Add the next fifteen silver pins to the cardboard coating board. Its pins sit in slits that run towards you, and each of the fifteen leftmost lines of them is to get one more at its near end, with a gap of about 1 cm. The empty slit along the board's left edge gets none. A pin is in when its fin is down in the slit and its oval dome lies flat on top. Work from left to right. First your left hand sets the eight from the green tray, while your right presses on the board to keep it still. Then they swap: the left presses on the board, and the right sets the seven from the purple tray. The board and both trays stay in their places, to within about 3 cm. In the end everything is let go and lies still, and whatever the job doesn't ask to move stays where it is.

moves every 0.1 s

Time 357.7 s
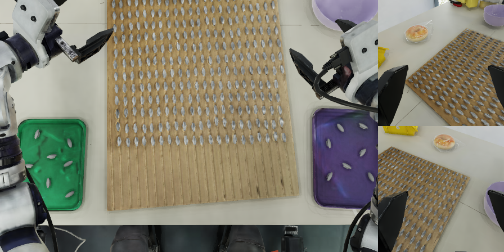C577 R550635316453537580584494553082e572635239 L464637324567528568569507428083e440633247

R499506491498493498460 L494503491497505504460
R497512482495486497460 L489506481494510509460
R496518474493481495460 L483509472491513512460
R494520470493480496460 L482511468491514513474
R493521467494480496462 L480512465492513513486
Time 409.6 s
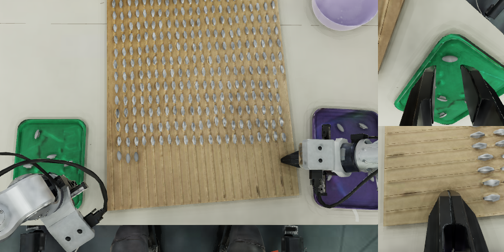C577 R547679273427569504502497600000e580633226 L450676256498600506417501445025e422607221

R502509494496501498500 L498506499
R502509494496501498500 L498504499
R502509494496501498500 L498503499
R502509494496501498500 L498502499
R502509494496501498500 L498502499
R502509494496501498500 L498502499
R502509494496501498500 L498502499
R502509494496501498500 L498502499
R502509494496501498500 L498502499
R502509494496501498500 L498502499
R502509494496501498500 L498502499
R502509494496501498500 L498502499
R502509494496501498500 L499502499
R502509494496501498500
R502509494496501498500
R502509494496501498500
R502509494496501498500
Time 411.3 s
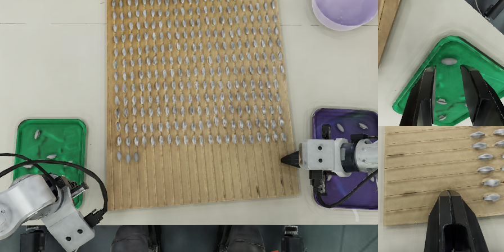C577 R547679273427569504503497600000e580633226 L449677256497600505417501444025e422608221

R502509494496501498500
R502509494496501498500
R502509494496501498500
R502509494496501498500
R502509494496501498500 L499503500
R502509494496501498500 L499506499500499501500
R502509494496501498500 L500506499
R502509494496501498500 L500506500
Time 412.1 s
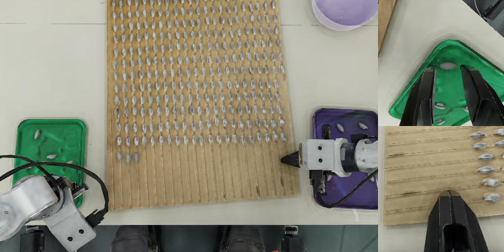C577 R547679273427569504503497600000e580633226 L449679255496600505417500444025e422609222

R502509494496501498500 L500506500
R502509494496501498500 L500505500
R502509494496501498500 L499502501
R502509494496501498500 L500500501
R502509494496501498500
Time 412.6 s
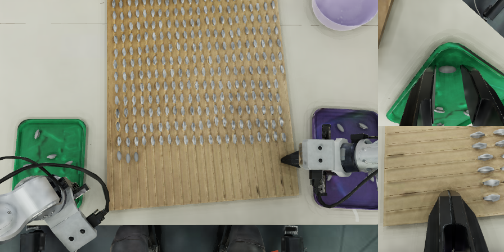C577 R547679273427569504503497600000e580633226 L449680255496600505417499444025e422610222

R502509494496501498500
R502509494496501498500
R502509494496501498500
R502509494496501498500
R502509494496501498500
R502509494496501498500
R502509494496501498500
R502509494496501498500
R502509494496501498500
R502509494496501498500
R502509494496501498500 L501500499500500500485
R502509494496501498500 L500500499500500500485
R502509494496501498500 L500500500500500500492
R502509494496501498500 L500501500500500500493
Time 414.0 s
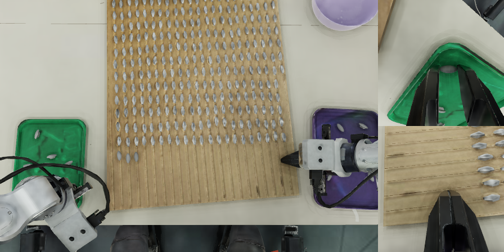C577 R547679273427569504503498600000e580633226 L449680255496600505417500444018e422610222

R502509494496501498500 L499501500500500500493
R502509494496501498500 L499500500
R502509494496501498500 L499495500
R502509494496501498500 L499491500
R502509494496501498500 L503488502497494497490
R502509494496501498500 L508489502492488493490
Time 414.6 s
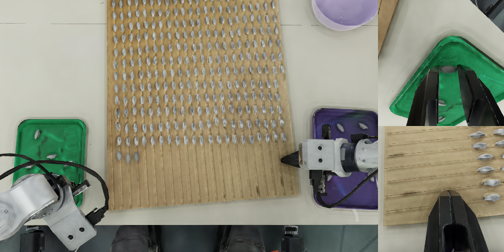C577 R547679273427569504503498600000e580633226 L450678256497600504419500441018e422609222

R502509494496501498500 L512491505490483491490
R502509494496501498500 L514493507489482490490
R502509494496501498500 L516494509490481489490
R502509494496501498500 L516494511491481489490
R502509494496501498500 L518494512491481489490
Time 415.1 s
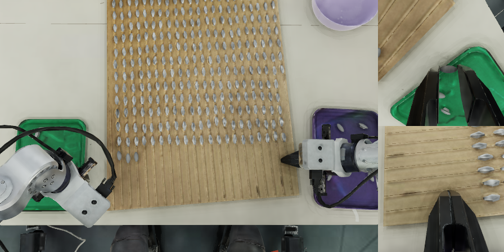C577 R547679273427569504503498600000e580633226 L456675260512599491436501423018e423614227

R502509494496501498500 L519495513492481489490
R502509494496501498500 L520495513493481488490
R502509494496501498500 L520495514493481488490
R502509494496501498500 L521495515494481487490
R502509494496501498500 L522495515495481487490
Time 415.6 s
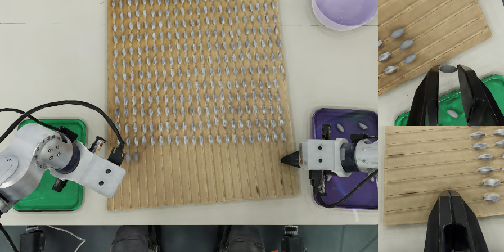C577 R547679273427569504503498600000e580633227 L465675264532594485458500409018e425619232

R502509494496501498500 L521495515496481487490
R502509494496501498500 L522495516497481486490
R502509494496500498500 L521496516498481486490
R502509494496501498500 L520496515498481486490
R502509494497500498500 L519496515499481485490
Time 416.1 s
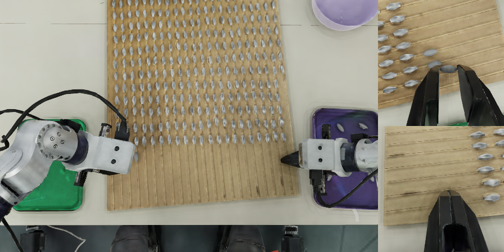C577 R547679273427569503503498600000e580633227 L474674269552585492483500401018e426624233

R501508494497500498500 L517496514500483486490
R502509494497501498500 L512495511500487490490
R502509494496501498500 L510495510501488491490
R502509494497501498500 L509497508501489491490
R502509494496501498500 L510497507501489490490
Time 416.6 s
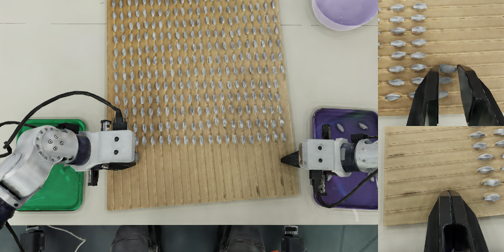C577 R547679273427569504503498600000e580633227 L478675272563577502503500400018e426627232

R502509494496501498500 L508495507502493493490
R502509494496501498500 L506497505502496496490
R502509494496500498500 L505500504502499498490
R502509494496500498500 L505503502
R502509494497500498500 L503502502
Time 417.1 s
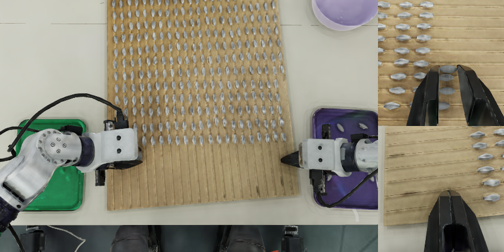C577 R547679273427569503503498600000e580633227 L481676273567574505508500400018e426628231

R501509494497500498500 L501501502
R501509494497501498500 L500499502
R502509494496501498500 L501498502
R502509494497501498500 L500498502
R502509494496501498500 L501498502
R502509494496501498500 L501498502
R502509494496501498500 L500498502
R502509494496501498500 L500498502
R502509494496501498500 L500498502
R502509494496501498500 L500498502
R502509494496501498500 L500498502
R502509494496501498500 L500498502
R502509494496501498500 L501501503501499499490
R502509494496501498500 L501505503501498500490
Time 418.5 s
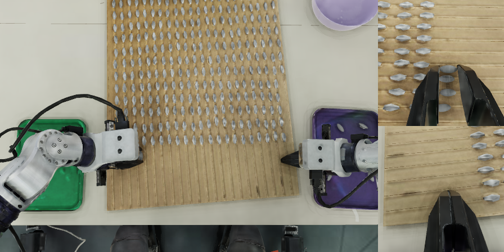C577 R547679273427569504502497600000e580633227 L481676274567574506508501400018e427629231

R502509494496501498500 L502507502
R502509494496501498500 L502506501
R502509494496501498500 L502506499
R502509494496501498500 L501505499
R502509494496501498500 L501505499
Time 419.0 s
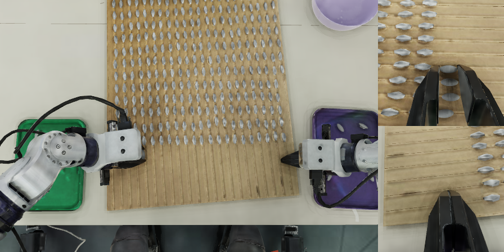C577 R547679273427569504502497600000e580633227 L482678274567574508509502400018e427630232

R502509494496501498500 L501504499
R502509494496501498500 L502504499
R502509494496501498500 L502502499
R502509494496501498500 L501502499
R502509494496501498500
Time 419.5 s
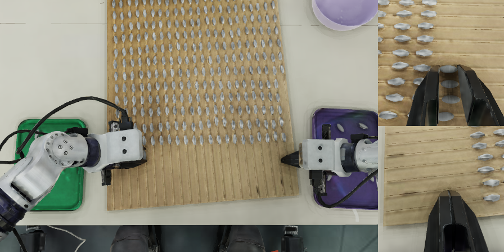C577 R547679273427569504503497600000e580633227 L482679274567574508509502400018e427631232

R502509494496501498500
R502509494496501498500
R502509494496501498500
R502509494496501498500
R502509494496501498500
R502509494496501498500
R502509494496501498500
R502509494496501498500
R502509494496501498500
R502509494496501498500
R502509494496501498500 L500500500500499500514
R502509494496501498500 L500500500500499500507
R502509494496501498500
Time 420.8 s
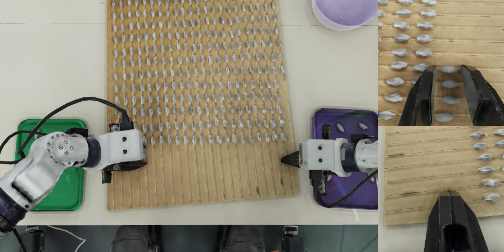C577 R547679273427569504503497600000e580633227 L482679274567574508510502400025e427631232

R502509494496501498500
R502509494496501498500
R502509494496501498500
R502509494496501498500
R502509494496501498500 L500496500
R502509494496501498500 L500491500
R502509494496501498500 L496488500499507505500
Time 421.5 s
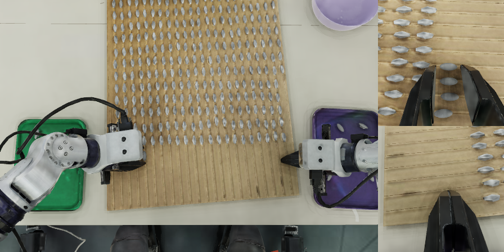C577 R547679273427569504503497600000e580633227 L482678274566575508510502401025e427630232

R502509494496501498500 L495485500499514509500
R502509494496501498500 L489489498500518513500
R502509494496501498500 L481496496500518515500
R502509494496501498500 L478498495501519515500
R502509494496501498500 L478497497502520515500
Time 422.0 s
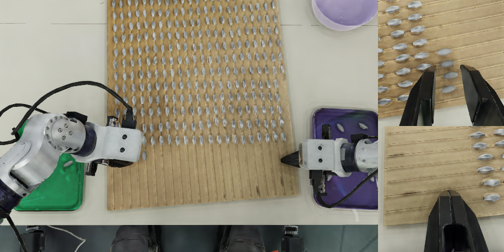C577 R547679273427569504503497600000e580633227 L476674273551586493484502401025e428624237

R502509494496501498500 L476498497503519516500
R502509494496501498500 L475498497504519516500
R502509494496501498500 L473499496504519515500
R502509494496501498500 L473498497505520514500
R502509494496501498500 L473499498506520514500
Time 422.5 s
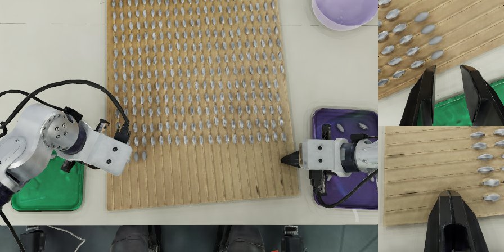C577 R547679273427569504503497600000e580633227 L466673272529595488458501409025e427620237

R502509494496501498500 L474499498507520514500
R502509494496501498500 L474499498508519514500
R502509494496501498500 L475499497509520514500
R502509494496501498500 L476500497509520513500
R502509494496501498500 L477501497509520512500
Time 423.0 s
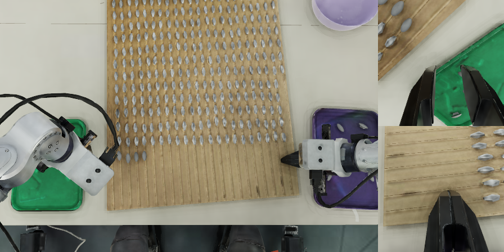C577 R547679273427569504503497600000e580633227 L455673270507600494435501424025e425616234

R502509494496501498500 L486501498506514508500e497489494
R502509494496501498500 L487501499507514507500e498489494
R502509494496501498500 L488503498507514507500
R502509494496501498500 L487503497506512507500
R502509494496501498500 L491503498506512506500
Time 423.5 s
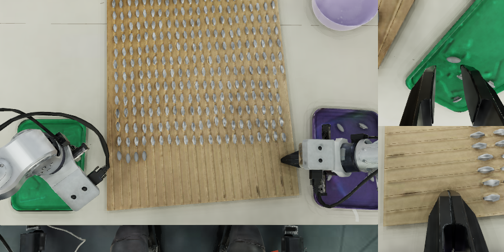C577 R547679273427569504503497600000e580633227 L449674270497600505422501438025e424612230

R502509494496501498500 L491504499506512506500
R502509494496500498500 L491505499507512506500
R502509494496500498500 L493503499505509505500
R502509494497500498500 L496505499503505503500
R501509494497500498500 L498507500
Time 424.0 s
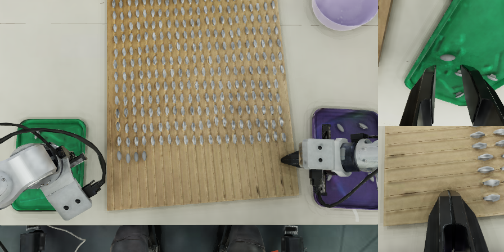C577 R547679273427569503502498600000e580633227 L447676269493599513414501449025e423611228

R501509494497501498500 L498507500
R502509494496501498500 L498504500
R502509494497501498500 L498502500
R502509494496501498500 L498502499
R502509494496501498500 L498502499
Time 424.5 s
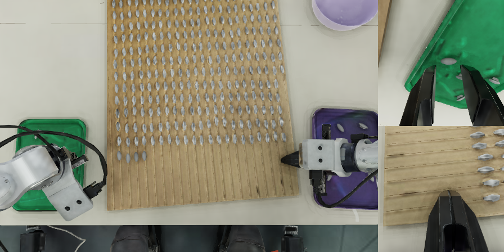C577 R547679273427569504502497600000e580633227 L447677269493599513414501449025e423612228

R502509494496501498500 L497502500
R502509494496501498500 L497501500
R502509494496501498500 L498501500
R502509494496501498500 L498501499
R502509494496501498500 L498501499
R502509494496501498500 L498501499
R502509494496501498500 L497501500
R502509494496501498500 L497501500
R502509494496501498500 L497501500
R502509494496501498500 L498501499
R502509494496501498500 L498504500
R502509494496501498500 L498507501499499501500
R502509494496501498500 L497509501
R502509494496501498500 L496509501
R502509494496501498500 L496509500
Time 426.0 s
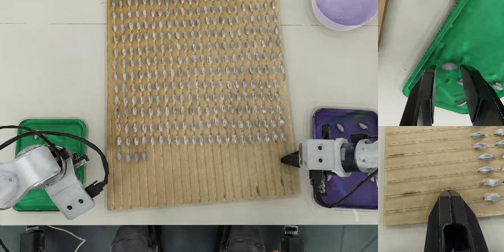C577 R547679273427569504502497600000e580633227 L447679269493599513414501449025e423613229

R502509494496501498500 L498507500
R502509494496501498500 L498504500
R502509494496501498500 L498502500
R502509494496501498500 L498501499
R502509494496501498500 L498501499
R502509494496501498500 L497501499
R502509494496501498500 L497501500
R502509494496501498500 L497501500
R502509494496501498500 L497501500
R502509494496501498500 L497501499
R502509494496501498500 L497501499
R502509494496501498500 L498501499
R502509494496501498500 L497501500
R502509494496501498500 L497501499
R502509494496501498500 L497501500499500501485
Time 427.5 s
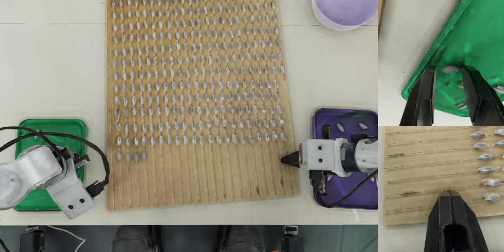C577 R547679273427569504502497600000e580633227 L447680270493599513414501448021e423614229

R502509494496501498500 L497501499499500501485
R502509494496501498500 L497501499499500501492
R502509494496501498500 L498501499499500501493
R502509494496501498500 L498501499499500501493
R502509494496501498500 L498501499499500501493
R502509494496501498500 L498496500
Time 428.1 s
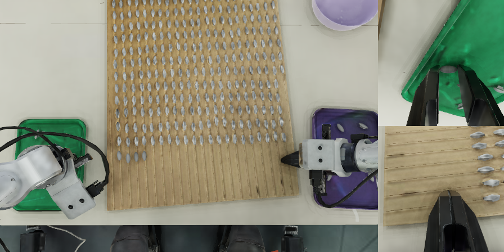C577 R547679273427569504502497600000e580633227 L447680270493599513414501449018e423614229

R502509494496501498500 L498491500
R502509494496501498500 L502489500495494498490
R502509494496501498500 L507488500491487494490
R502509494496501498500 L515491501489483491490
R502509494496501498500 L517492501489481490490
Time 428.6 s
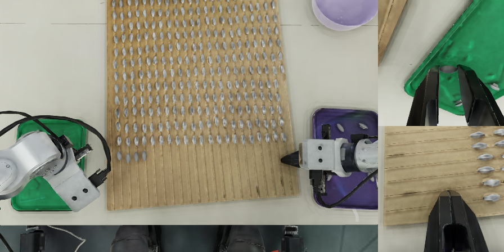C577 R547679273427569504502497600000e580633227 L450676270497600503422500438018e424614232

R502509494496501498500 L520494502489481489490
R502509494496501498500 L521494503490480488490
R502509494496501498500 L523494504491481488490
R502509494496501498500 L524494504491481488490
R502509494496501498500 L526494505492481487490
